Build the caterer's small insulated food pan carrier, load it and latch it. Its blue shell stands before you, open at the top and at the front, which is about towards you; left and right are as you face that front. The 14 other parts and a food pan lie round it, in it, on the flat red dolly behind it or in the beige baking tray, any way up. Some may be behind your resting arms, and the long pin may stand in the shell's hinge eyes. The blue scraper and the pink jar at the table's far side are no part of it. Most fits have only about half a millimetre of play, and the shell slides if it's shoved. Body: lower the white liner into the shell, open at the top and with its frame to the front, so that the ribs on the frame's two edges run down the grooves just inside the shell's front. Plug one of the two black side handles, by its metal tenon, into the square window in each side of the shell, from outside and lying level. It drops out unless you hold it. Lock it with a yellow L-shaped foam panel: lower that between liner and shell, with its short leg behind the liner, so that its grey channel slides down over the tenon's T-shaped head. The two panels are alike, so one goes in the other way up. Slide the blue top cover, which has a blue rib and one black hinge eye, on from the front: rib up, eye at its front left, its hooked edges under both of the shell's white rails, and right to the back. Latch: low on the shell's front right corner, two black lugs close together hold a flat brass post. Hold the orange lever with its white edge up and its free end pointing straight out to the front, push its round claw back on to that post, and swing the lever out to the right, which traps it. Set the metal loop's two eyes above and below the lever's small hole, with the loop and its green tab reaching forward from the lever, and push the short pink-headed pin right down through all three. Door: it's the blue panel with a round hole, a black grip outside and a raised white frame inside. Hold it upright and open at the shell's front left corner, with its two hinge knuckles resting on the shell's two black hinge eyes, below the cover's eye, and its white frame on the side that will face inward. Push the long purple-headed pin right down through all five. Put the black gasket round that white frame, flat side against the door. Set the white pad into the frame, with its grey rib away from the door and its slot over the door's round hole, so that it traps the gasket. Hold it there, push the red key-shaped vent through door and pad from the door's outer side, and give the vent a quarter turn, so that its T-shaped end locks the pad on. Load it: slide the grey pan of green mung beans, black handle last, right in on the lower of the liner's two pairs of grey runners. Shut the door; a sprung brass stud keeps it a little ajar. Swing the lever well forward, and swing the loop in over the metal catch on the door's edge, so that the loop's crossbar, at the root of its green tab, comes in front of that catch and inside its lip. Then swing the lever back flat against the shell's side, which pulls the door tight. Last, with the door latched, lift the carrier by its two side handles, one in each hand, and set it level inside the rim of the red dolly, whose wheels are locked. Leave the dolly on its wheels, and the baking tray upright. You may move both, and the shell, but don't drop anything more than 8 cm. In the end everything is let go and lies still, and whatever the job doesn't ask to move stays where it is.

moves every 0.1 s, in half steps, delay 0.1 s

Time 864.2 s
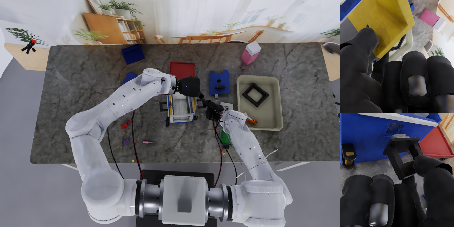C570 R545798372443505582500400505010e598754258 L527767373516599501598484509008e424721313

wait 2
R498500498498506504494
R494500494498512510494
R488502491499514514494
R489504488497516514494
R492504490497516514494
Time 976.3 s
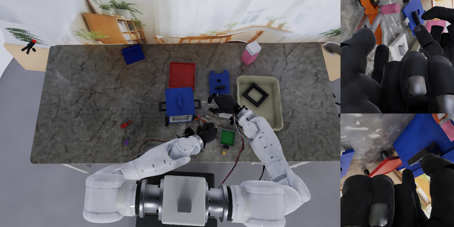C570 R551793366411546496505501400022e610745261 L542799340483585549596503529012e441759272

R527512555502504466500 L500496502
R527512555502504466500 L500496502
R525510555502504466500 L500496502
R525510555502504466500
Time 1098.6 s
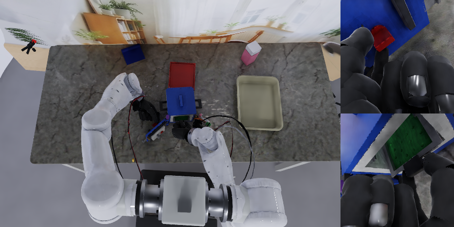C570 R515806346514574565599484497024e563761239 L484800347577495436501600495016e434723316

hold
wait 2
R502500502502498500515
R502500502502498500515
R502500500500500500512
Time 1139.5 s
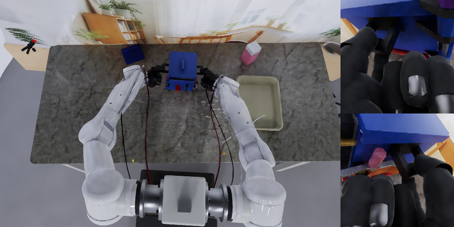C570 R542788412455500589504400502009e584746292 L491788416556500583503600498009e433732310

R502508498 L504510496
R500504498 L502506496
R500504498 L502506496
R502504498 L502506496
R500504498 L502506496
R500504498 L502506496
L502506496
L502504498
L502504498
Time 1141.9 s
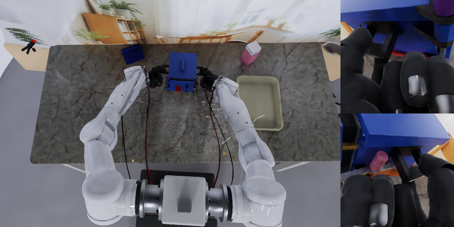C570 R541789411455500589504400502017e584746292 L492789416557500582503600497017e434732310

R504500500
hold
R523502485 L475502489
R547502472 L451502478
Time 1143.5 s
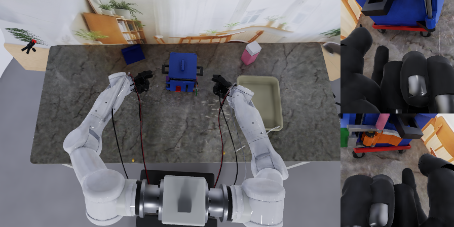C570 R558789402455500590504400502017e596748281 L475789408556500583503600498017e419733302

R510500492 L490502492e486490499
R504500496 L496500496e490490502
hold
hold
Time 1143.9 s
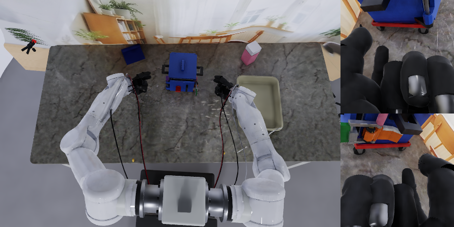C570 R559789401456500590504400502017e597748280 L473790407556501583503600497017e417732301

hold
hold
hold
hold
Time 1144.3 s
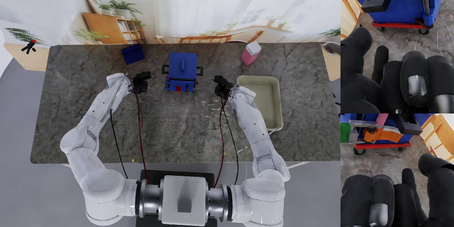C570 R559789401455500590504400502017e597748280 L473789407556500583503600497017e417731301

hold
hold
hold
hold
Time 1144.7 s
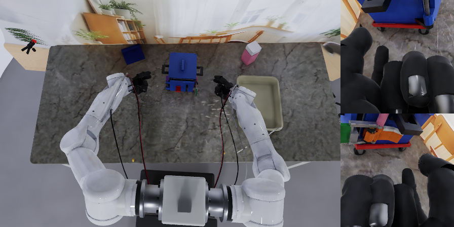C570 R559789401455500589504400502017e597748280 L473789407556500583503600498017e417731301

hold
hold
hold
hold
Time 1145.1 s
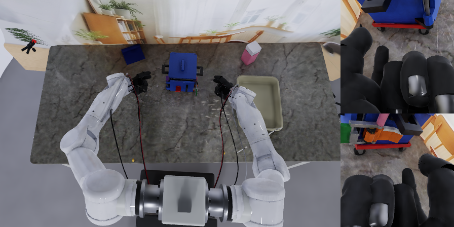C570 R559789401455500589504400502017e597748280 L473789407556500583503600498017e417731301

done
